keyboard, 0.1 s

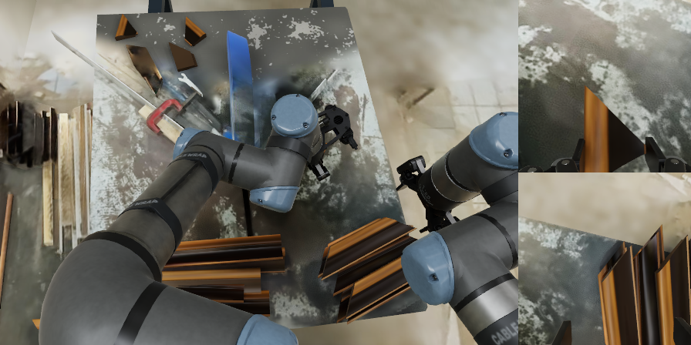R 335 746 223, 0 100 0, 37 0 -93, 87. L 170 879 377, 27 95 14, 46 0 -89, 55. Camera 939, 5 93 37, 100 -5 0

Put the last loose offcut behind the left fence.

R> x1 L> x41
